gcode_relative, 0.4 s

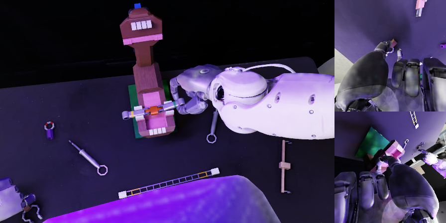R 484 -56 171, 0 32 -95, -100 -3 -1, 15, tips -45 -80 192, -43 -107 197, -27 -77 97, -7 -80 92, 12 -87 82. L 312 388 42, 21 16 -96, 60 -80 0, 29, tips -48 73 189, -45 115 195, -27 81 96, -7 82 90, 12 88 79. Camera 173 13 798, 42 -6 -91, -13 -99 0

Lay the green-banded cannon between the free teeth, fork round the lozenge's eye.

T1 G91 G1 X-0.1 Y0.0 Z-3.0 A2.3 B0.2 C0.0 S0.0
T2 G91 G1 X0.0 Y0.0 Z0.0 A0.0 B0.0 C0.0 S31.5
